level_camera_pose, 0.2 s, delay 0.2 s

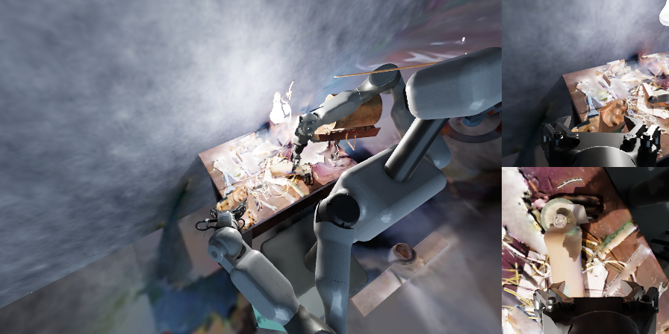R 243 1060 775, -14 98 -11, -5 -12 -99, 89. L -91 839 420, -9 59 80, 99 -3 13, 89. Camera 1192, 0 81 58, 100 0 0
R561765444486598489495488401089 L477710355491559580599497513089

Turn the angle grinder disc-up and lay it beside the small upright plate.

R561768449494600492499492400089
